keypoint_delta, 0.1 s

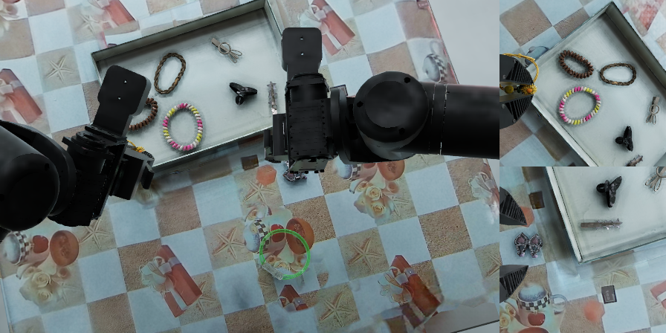R 70 951 228, 0 100 7, 100 0 3, 45. L -161 931 216, 10 95 31, 93 2 -38, 10. Camera 1018, 0 98 21, 100 0 0

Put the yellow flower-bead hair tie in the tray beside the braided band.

R500500500505500500496500500 L498501532489497513507498503
